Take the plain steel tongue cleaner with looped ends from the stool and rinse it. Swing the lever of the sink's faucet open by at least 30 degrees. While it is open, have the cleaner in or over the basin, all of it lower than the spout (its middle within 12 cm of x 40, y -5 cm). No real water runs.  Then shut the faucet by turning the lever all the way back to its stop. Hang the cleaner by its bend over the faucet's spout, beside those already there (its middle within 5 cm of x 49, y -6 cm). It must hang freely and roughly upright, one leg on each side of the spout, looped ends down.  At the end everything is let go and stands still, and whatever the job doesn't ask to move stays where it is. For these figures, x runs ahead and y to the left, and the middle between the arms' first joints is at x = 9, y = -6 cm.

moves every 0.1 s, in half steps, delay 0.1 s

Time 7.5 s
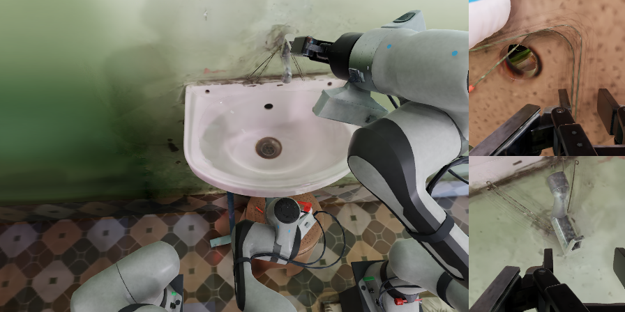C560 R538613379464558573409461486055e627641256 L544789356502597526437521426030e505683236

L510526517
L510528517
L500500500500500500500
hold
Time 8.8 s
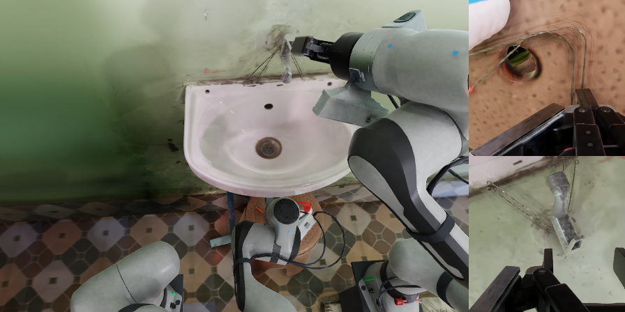C560 R538613379464558573409461487055e627641256 L544789355502597526437522425002e505683236

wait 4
R489514513502504500500 L500494504
R479526525502506500500 L500486504
R472534537502506500500 L498474504
R467534550502506502500 L492466503
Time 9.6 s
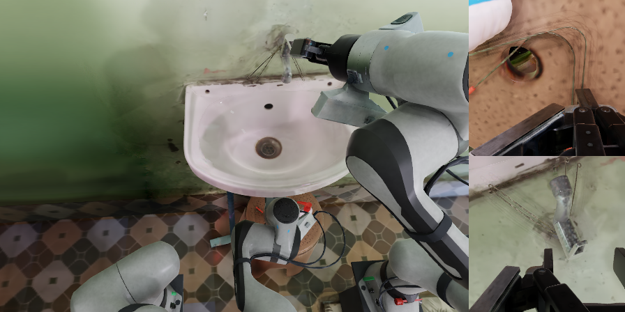C560 R538615380465559573409462487055e627641256 L545788355503597525437522425002e504683235

R472528553504506504500 L486468502
R474520553502504504500 L480472502
R477508543 L482484500501500506499
R477500531 L484492500501500506499
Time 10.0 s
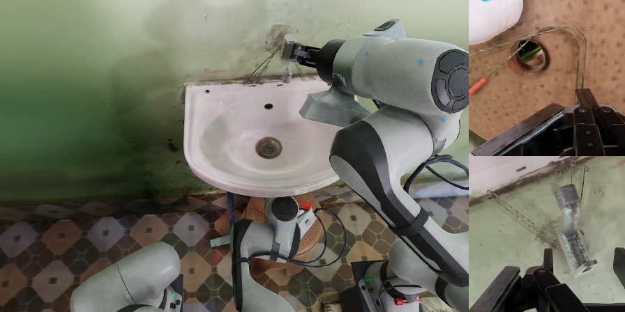C560 R536620384467559574408463488055e625641256 L544784356505596526438523425002e503682234

R478492523 L488498501501500506499
R480490518 L488498501499500506499
R480490518 L490498503499500506499
R480490518 L490498503499500506499
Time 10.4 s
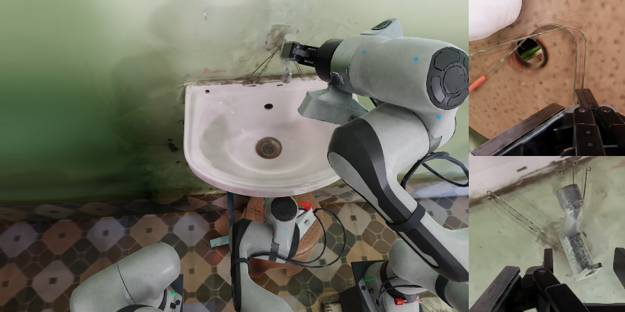C560 R535621385467559574408462488055e625641257 L544783356505596526437523426002e502682233

R482492516 L492498503
R487492513 L496500500
R491492509
R496492502
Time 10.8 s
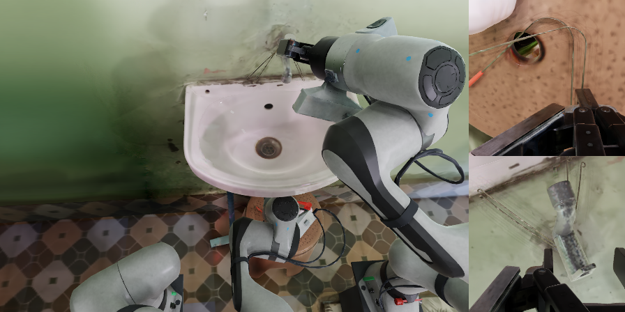C560 R533621387466558574409461489055e623640258 L542783356502596527436522426002e502682234

R500494500
hold
R504502498 L504502498
R504504498 L504502498
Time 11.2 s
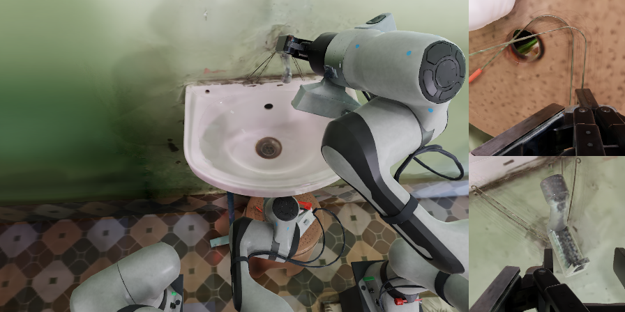C560 R533619388465557574409460488055e623639259 L542783356502596527437522426002e502682234

R504504498 L506502497
R504504498 L506502497
R504504498 L506502497
R504504498 L506502497
R504504498 L504500500
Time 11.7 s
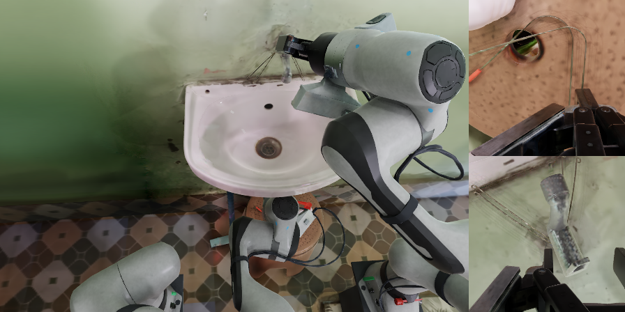C560 R533619388465557574409460488055e623639259 L542783356502597526437521425002e503681234

R504504496
R504504496
R502502496
R502502496
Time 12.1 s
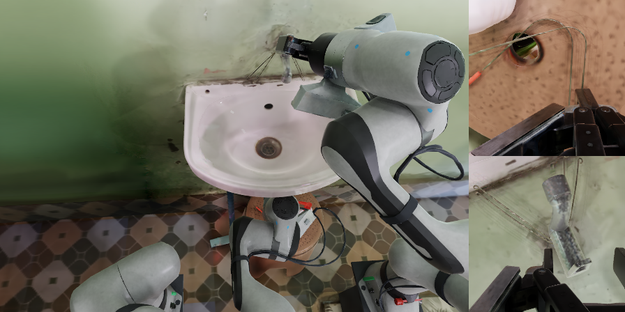C560 R533620388466558574409461489055e623639259 L543783356503597525437521425002e502681234

R502502496
hold
L474484499517504512499
L449466496533506522499
L421436479549514539499
L399410461560524552499
R504500500 L399380445561540560499
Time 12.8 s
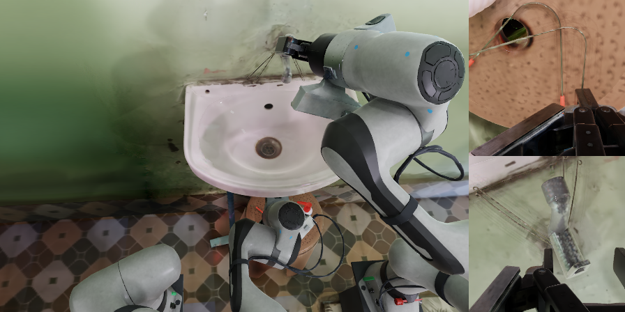C560 R533620387466558574409461488055e623639259 L537780354492593535431520431002e496682229

R504500500 L409354442559552562499
R504502502 L429336438549562559499
R504500502 L444328434539566558499
L462324430526572555499e293542451
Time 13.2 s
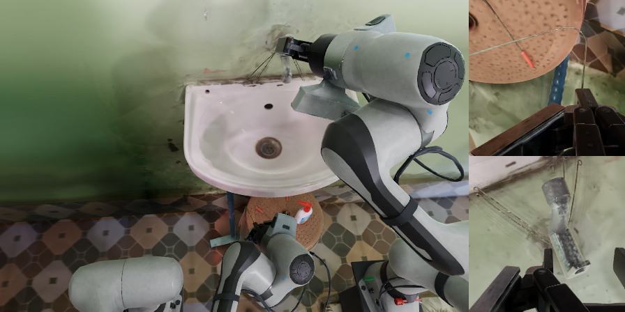C560 R533620387466558574409461489055e623640259 L527763342477578559410507457002e471688212

L472324427518576554499e302518476
L482324426510576551499
L486328425504576550499
L490328429503574546499
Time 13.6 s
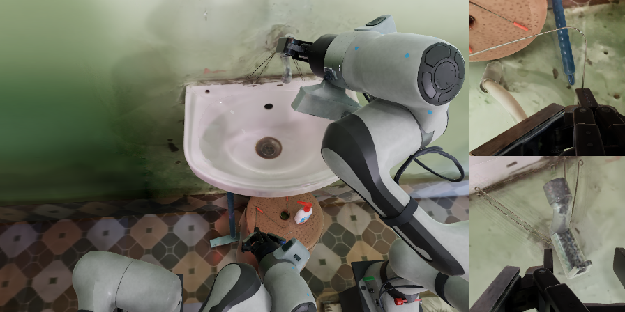C560 R533620387466558574409461489055e623640259 L526738330483566573402481494002e444688208

L492326432505574542499
R500500500500500500460 L495322440508572537499e367498535
R500500498500500500460 L496318442510570535499e380494540
R500500498500500500460 L498318444510568533499
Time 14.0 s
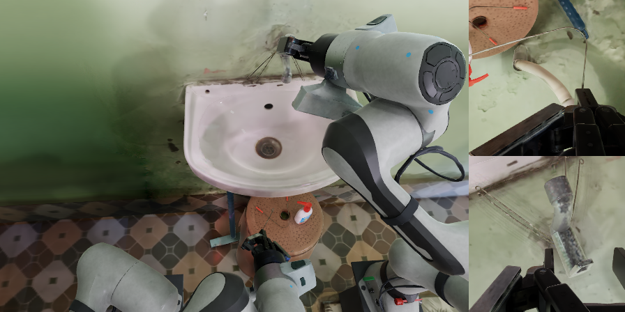C560 R533620387466558574409461489045e623640259 L527713321497563578414459530002e424683212

R500500498500500500463 L498318446510564531499
R500502500500500500479 L497316456514562531499
R500502500500498500483 L496316464515558528499
R502502500502488500483 L495316476519556526499
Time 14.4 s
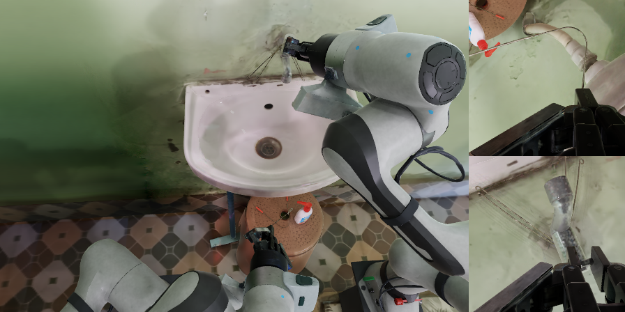C560 R533620387466558574409461489017e624640259 L528686316514559579436445553002e412678219

R504502500502478500483 L494318483521554526499
R510502501502456500490 L498320496525552523499
R514502502502438500490 L505324506525552523499
R519502504502422500490 L511330527529552523499e468434558
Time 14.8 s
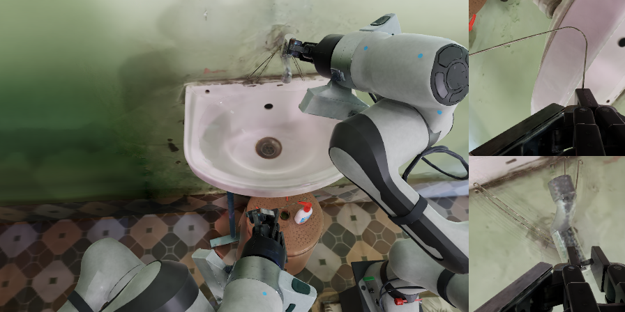C560 R534620387459556572410461480017e629638260 L527657316527551581458430558002e408674223

R519502508502412500490 L517336542529552525499
R519502510502414502490 L524354570533554524499
R517502510502416502490 L528368589535556526499
R513502511502432502490 L533410617535560528499
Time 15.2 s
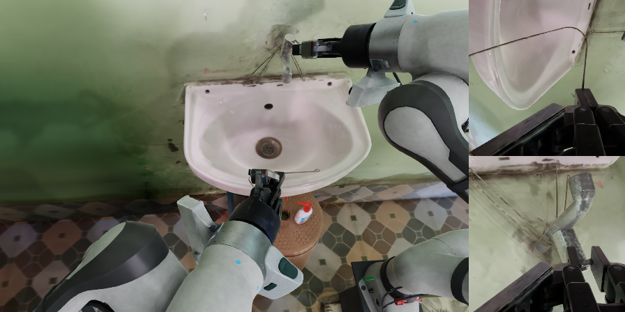C560 R537620389434555551426462445017e645633269 L527632326541539583480416550002e405666230

R509502509502444500490 L537444635536562530499
R507502507500464500490 L544502640529564529499
R502500504500478498490 L548548638525566529499
R502500502500488498490 L550586619517564528499
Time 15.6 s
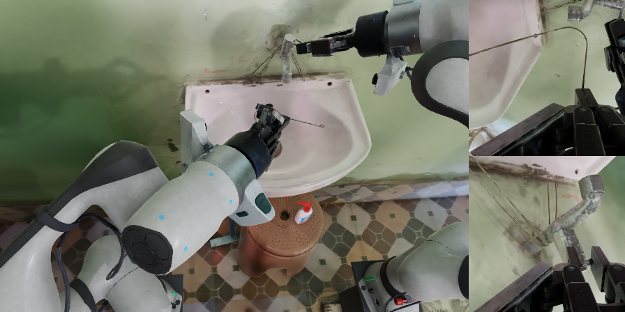C560 R538620390423554533442462427017e653630278 L529623349557531576505406534002e402653244

R500500502500492498490 L546604602513562527499
R500500502500492498490 L541598574509556523499
R500500502500492498490 L535588556508550519499
R500500502500492498490 L526566537506540513499
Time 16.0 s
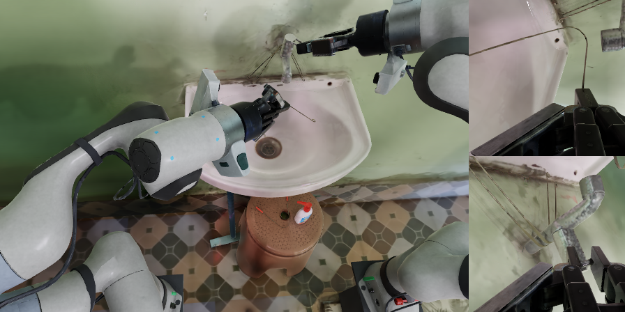C560 R538620390423554533443463427017e653630278 L534642371572538558531408523002e397645268

R500500502500492498490 L521550526505534509499
R500500502500492498490 L515522506503522506499
R500500502500492498490 L511502495502514502499
R500500502500492498490 L509486487502508498499
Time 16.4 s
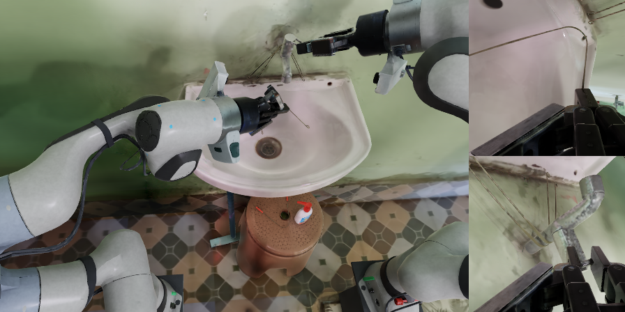C560 R538620390423554533443463427017e653630278 L536651376576542550538409518002e394644280

R500500502500492498490 L506482485502506498499
R500500502500492498490 L505482487502506498499
R500500502500492498490 L505480487502506498499
R500500502500492498490 L505482487
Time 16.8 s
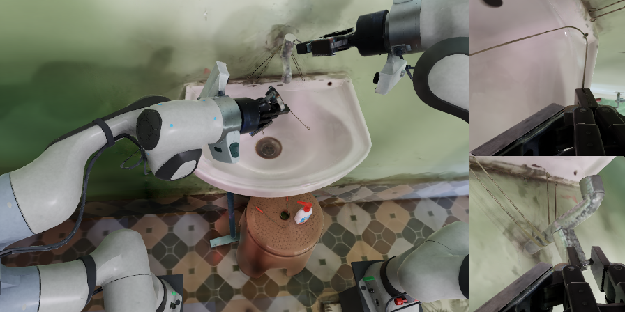C560 R538620390423554533443463427017e653630278 L536651375576542549539409517002e394644281

R500500502500492498490 L503484490
R500500502500492498490 L499490492
R500500502500492498490 L495494494
R500500502500492498490 L494500497
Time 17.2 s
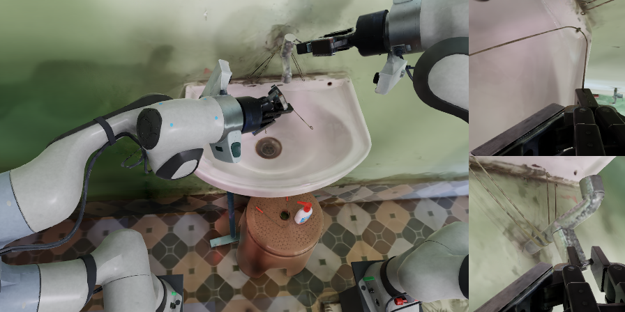C560 R538620390423554533443463427017e653630278 L538649374577541549538409516002e394644282

R500500502500492498490 L492502497
R500500502500492498490 L494502497
R500500502500492498490 L496502496
R500500502500492498490 L499504494
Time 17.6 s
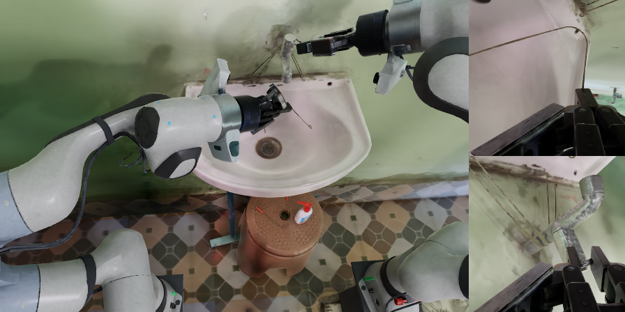C560 R538620390423554533443463427017e653630278 L537648374577541548538409516002e393645283

R500500502500492498490 L502504496
R500500502500492498490 L502504498
R500500502500492498490 L502504498
R500500502500492498490 L500504498
R500500502500492498490 L500504498
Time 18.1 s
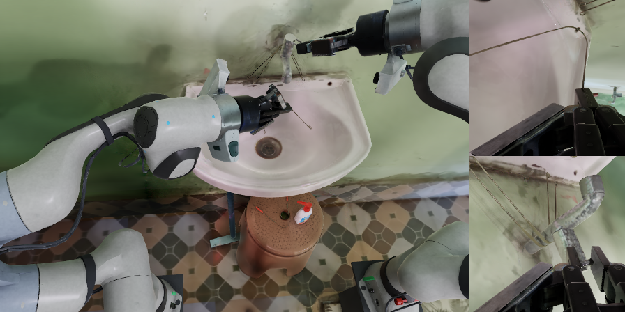C560 R538620390423554533443463427017e653630278 L537648374578541548538409516002e393645283

R500500502500492498490
R500500502500492498490
R500500502500492498490
R500500502500492498490
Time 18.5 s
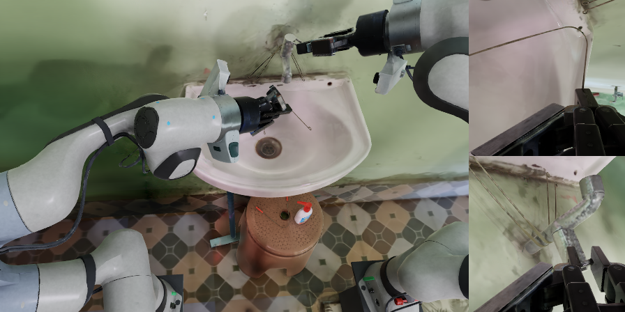C560 R538620390423554533443462427017e652631278 L537649374578541548538409516002e393645283

R500500502500492498490
R496500498498514498490
R493500495496538498490
R487500491496566498490
R483500490498586498490
R479500490500594498490
R477500493500596498490
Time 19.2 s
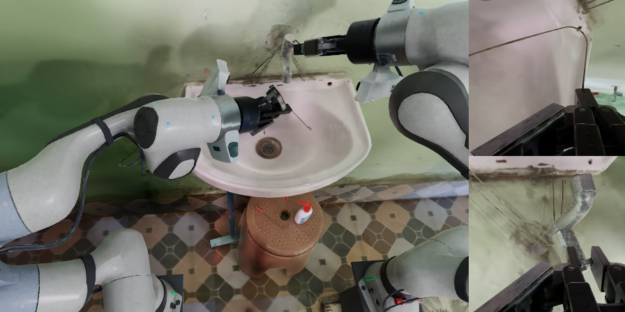C560 R536620388436557552424460449017e645633270 L537649374578541548538409516002e392645283

R477500496500590498490
R480500498498584496490
R478500498498556496490
R478500498496532496490
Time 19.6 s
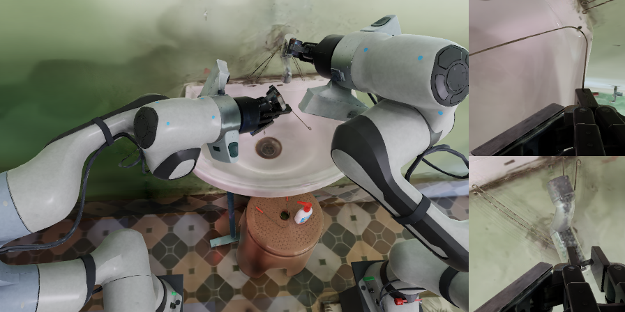C560 R533620387465556575409460488017e628638260 L537649374578541548538409516002e392645283

R480500498496512496490
R478500498
R477500496496500498539
R479498496496500498539
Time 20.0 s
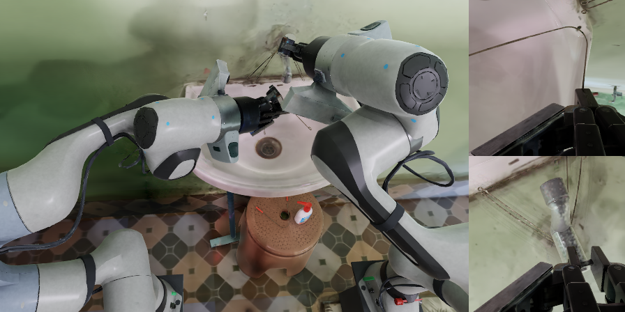C560 R533620387473557578408461496017e621640258 L537649374578541548538409516002e392645283

R485492488496500498539
R490482481498500500528
R504464463498500500515
R514450446
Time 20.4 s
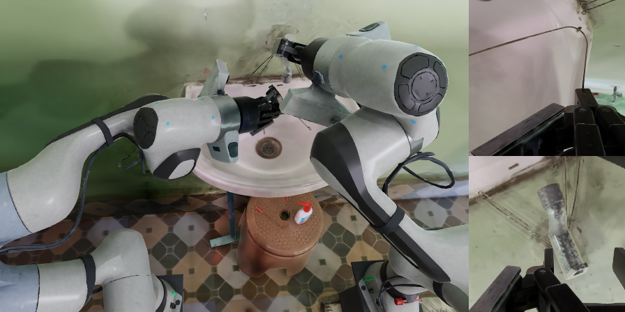C560 R532620385473558577408461497055e621641258 L537649374578541548538409516002e392645282

R557450435500486504500
R591454431505472509500
R634474439507452511500 L511496491517482510499
R659496446508438515500 L522492481535466522499
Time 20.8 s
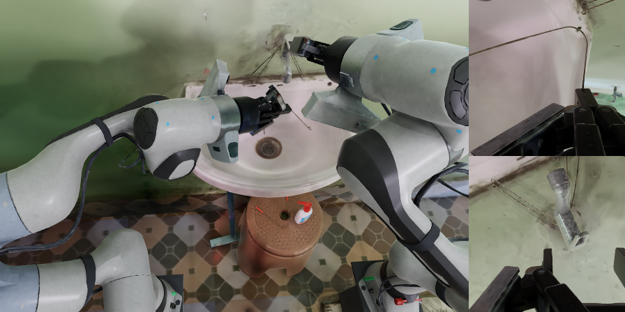C560 R541611377469555577409460492056e629643254 L537648373578541548538409516002e394645279

R670512455508430519500 L530492479548448533499
R668520455510426521500 L539498488553438540499
R662520452512426521500 L541496507547432543499
R655512446515426523500 L537484522543432543499
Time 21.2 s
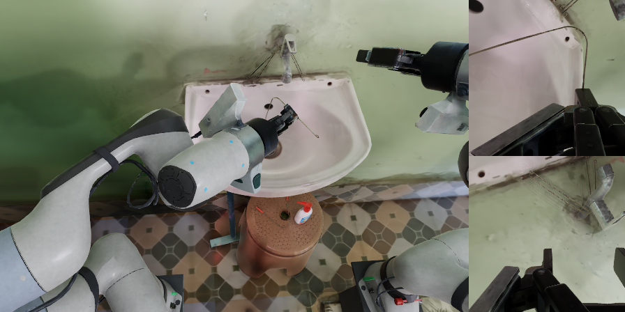C560 R570610373443550565419454464056e658649249 L540646366559537572549413504002e408642257

R652506441517428522500 L528450537533430543499
R652500435516426520500 L523418544527428539499
R598492443514446517500 L522400554518426536499
R543484455511466511500 L529396563514426535499
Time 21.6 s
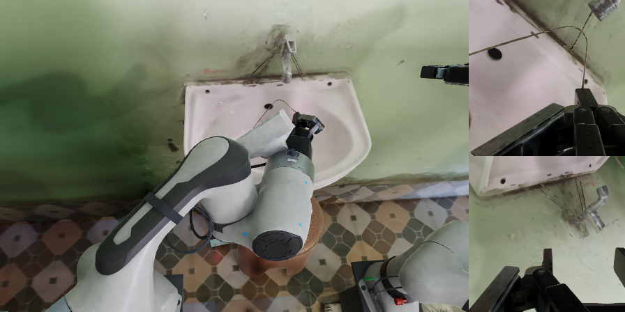C560 R597614368420541544440449438056e683661252 L541644367518532593567427512002e433641242

R496480468509482505500 L531414581507440525499
R473482479508492499500 L533434597504454514499
R472486487508496499500 L526456604500472502499
R475484491508498499500 L513470601500482496499
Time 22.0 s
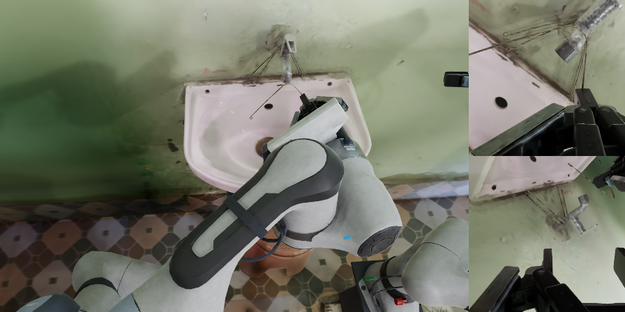C560 R602613364414537535449448431056e691667255 L543635372483526595573438530002e452636248

R483486496506500499500 L508476590499488494499
R492488505 L505478578501490494499
R499490510 L504478572504490496499
R501492512 L504478570504490496499
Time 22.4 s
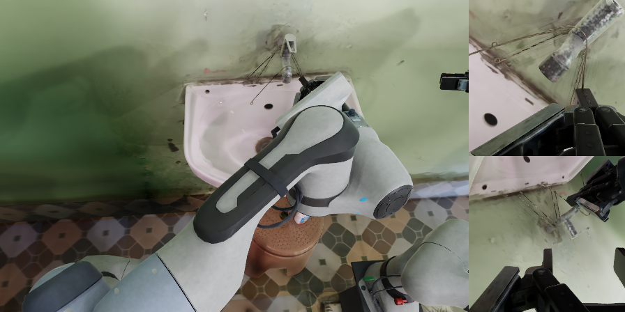C560 R599612362414537535450450429056e689666254 L543635384477528593572440535002e458632257

R501492508 L506486558504492496499
R500492502 L507494547503494494499
R502494498 L508500533503496494499
R502494496 L507502523505496493499
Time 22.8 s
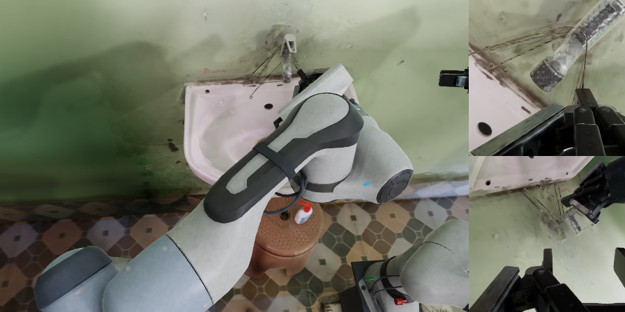C560 R600612364415537537449451430056e688665253 L543636389474528592571441538002e461631262

R500496496 L506502519505496493499
L504504518505498493499
L502500518505498493499
R498502496 L500494520505498493499
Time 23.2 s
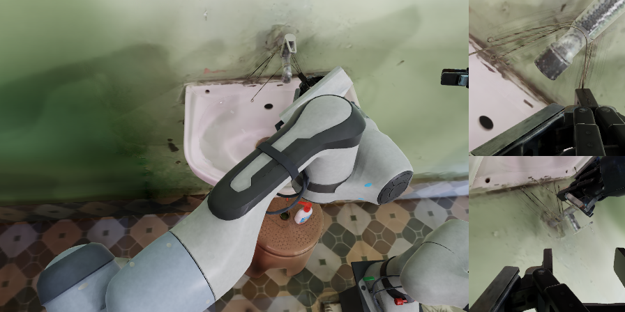C560 R600611364414536537449451430056e688665253 L543639389474528592571440538002e461630263

R498502496 L500492520505498493499
R498502496 L500492520505498493499
R498502496 L500492520505498493499
L500492520506498495499
L500494520
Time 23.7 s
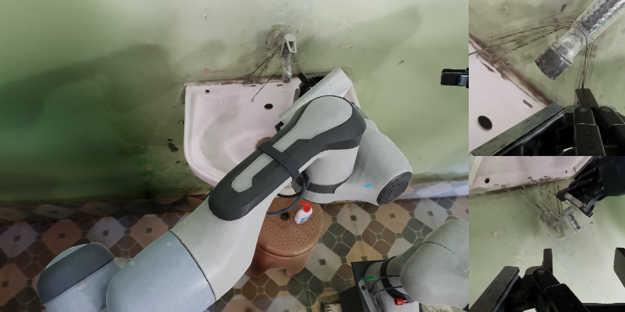C560 R600611364414536537449451430056e688665253 L543638390474527592570439538002e461630263

L502496516
L501496510
L500494504
L500494500
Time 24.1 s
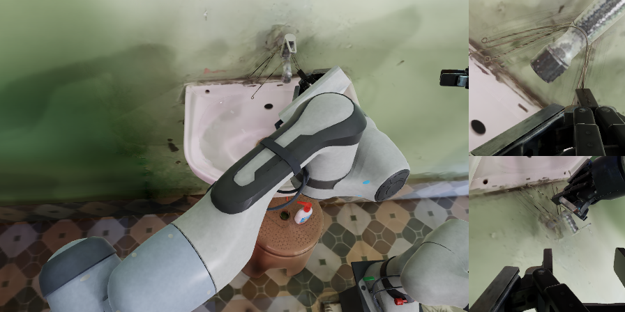C560 R599611363414536536449451429056e688665254 L543638392473526593569438537002e461630265

L502496498
L504496496
L503498494
L502498496
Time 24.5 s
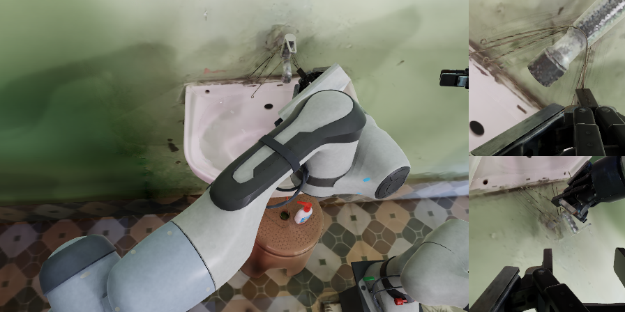C560 R599611363414536536449451429056e688665254 L543638392473526593569438538002e461630265

hold
hold
hold
hold
L500502500498500500515
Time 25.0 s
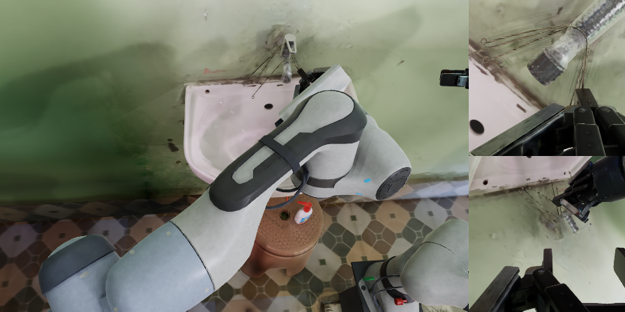C560 R599611364414536536449450430056e688665254 L543638392473527593569438537002e461630265

L500502500498500500515
L503500494498500500515
L504496485
L512490464
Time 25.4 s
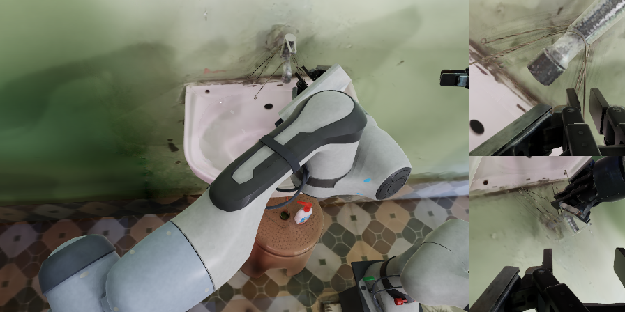C560 R599611364414536536449450430056e688665254 L543638392473527593569438538016e461630265

L518484446
L524462423498500500516
L528444406498500500516
L526422394498500500538
